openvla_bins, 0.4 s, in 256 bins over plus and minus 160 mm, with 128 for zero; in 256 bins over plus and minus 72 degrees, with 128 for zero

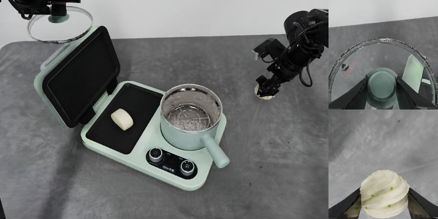R 290 -56 718, -18 47 87, 74 -52 43, 49. L -253 -229 586, 4 -4 100, 100 6 -4, 30. Camera 629, 0 -63 -78

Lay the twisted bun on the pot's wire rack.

127 128 127 128 128 128 117 128 128 128 128 128 128 50
